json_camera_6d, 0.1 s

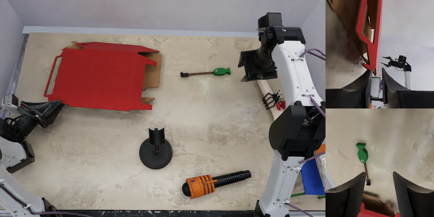R 288 -128 883, 10 20 97, 10 97 -21, 53. L -359 -16 852, 49 -76 43, 2 -48 -87, 16. Camera 862, 3 -41 -91
{"right": {"position": [0.288, -0.128, 0.883], "rotation": [0.990, -0.118, -0.077, 0.099, 0.972, -0.211], "gripper": 0.053}, "left": {"position": [-0.359, -0.016, 0.852], "rotation": [-0.872, -0.437, 0.222, 0.020, -0.485, -0.874], "gripper": 0.016}}

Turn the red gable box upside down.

{"right": {"position": [0.262, -0.155, 0.900], "rotation": [0.996, -0.084, 0.021, 0.086, 0.987, -0.139], "gripper": 0.052}, "left": {"position": [-0.361, -0.019, 0.852], "rotation": [-0.872, -0.441, 0.213, 0.028, -0.479, -0.878], "gripper": 0.016}}
